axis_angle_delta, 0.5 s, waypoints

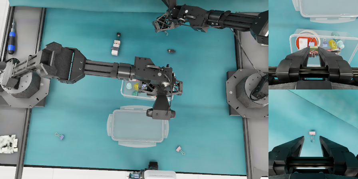R 285 -111 71, 36 19 -91, 47 -88 0, 37. L -29 -75 110, 2 3 -100, 1 100 3, 18. Camera -237 -1 969, 24 1 -97, 4 -100 0

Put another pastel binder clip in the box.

right gripper: 3.7
left position: 0.8 -0.9 -0.5; rotation: -0.24 0.07 -0.97 4.4; gripper: 0.0
